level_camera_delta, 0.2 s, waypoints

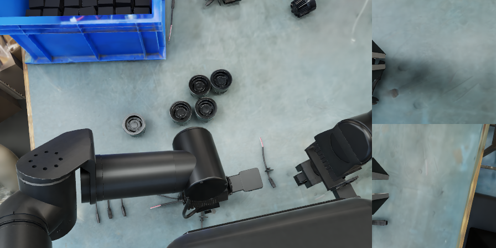R 298 893 84, 1 100 -9, -91 -3 -40, 19. L 41 929 42, 0 100 0, 24 0 -97, 9. Camera 955, 0 97 24, 100 0 0

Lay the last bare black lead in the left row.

R500500500500500500501 L500500500500500500491
